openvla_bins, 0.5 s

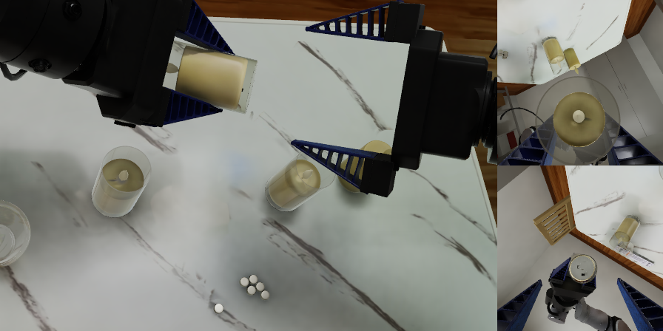R 56 -71 571, -92 -20 35, -10 96 26, 103. L -29 -80 582, 62 17 76, 23 -97 3, 51. Camera 716, 32 -33 -89

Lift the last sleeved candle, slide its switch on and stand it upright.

120 127 128 117 121 135 255 128 124 123 121 137 115 23
